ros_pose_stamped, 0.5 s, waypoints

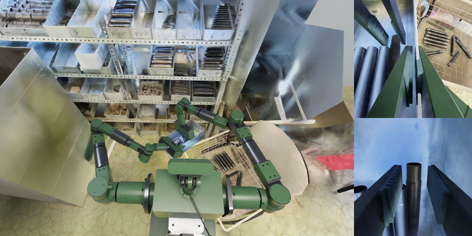R 407 -4 253, -31 -21 -93, -67 -64 37, 27. L 348 25 303, 35 -63 -70, -73 -65 21, 3. Camera -177 33 1463, 54 3 -84, 4 -100 -1
right_pose: {position: {x: 0.4073, y: -0.0037, z: 0.2532}, orientation: {x: 0.901, y: -0.390, z: -0.101, w: 0.163}}
right_gripper: {position: 0.0270}
left_pose: {position: {x: 0.3477, y: 0.0251, z: 0.3026}, orientation: {x: 0.856, y: -0.340, z: 0.303, w: 0.245}}
left_gripper: {position: 0.0029}

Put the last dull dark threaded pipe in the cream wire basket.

right_pose: {position: {x: 0.4051, y: -0.0062, z: 0.2411}, orientation: {x: 0.899, y: -0.391, z: -0.104, w: 0.167}}
right_gripper: {position: 0.0000}
left_pose: {position: {x: 0.3478, y: 0.0252, z: 0.3025}, orientation: {x: 0.856, y: -0.341, z: 0.301, w: 0.246}}
left_gripper: {position: 0.0000}
